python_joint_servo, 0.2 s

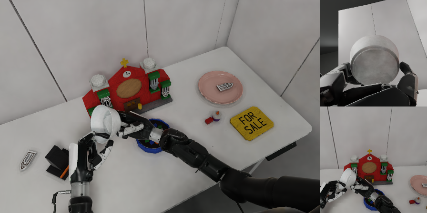R joints -25 6 16 31 41 5 14, 520 98 173, -8 79 61, 97 21 -14, 98, tips -14 90 178, -11 212 175, -9 118 108, -35 125 113, -59 129 105. L joints -11 38 -33 -12 -16 3 16, 467 123 167, 19 -97 -16, 91 11 41, 5, tips 6 137 176, 6 163 174, 12 122 112, 39 125 116, 64 129 106. Camera 92 140 789, 53 -28 -80, -46 -89 0
right.servo_j([-0.435, 0.110, 0.285, 0.548, 0.708, 0.092, 0.245])
right.gripper.move(0.098)
right.move_thumb(-0.014, 0.090, 0.178)
right.move_index(-0.011, 0.212, 0.175)
right.move_middle(-0.009, 0.118, 0.108)
right.move_ring(-0.035, 0.125, 0.113)
right.move_little(-0.059, 0.129, 0.105)
left.servo_j([-0.195, 0.656, -0.576, -0.201, -0.283, 0.059, 0.282])
left.gripper.move(0.005)
left.move_thumb(0.006, 0.137, 0.176)
left.move_index(0.006, 0.163, 0.174)
left.move_middle(0.012, 0.122, 0.112)
left.move_ring(0.039, 0.125, 0.116)
left.move_little(0.064, 0.129, 0.106)

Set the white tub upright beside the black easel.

right.gripper.move(0.104)
right.move_thumb(-0.014, 0.089, 0.178)
left.servo_j([-0.194, 0.657, -0.578, -0.198, -0.285, 0.050, 0.275])
left.gripper.move(0.000)
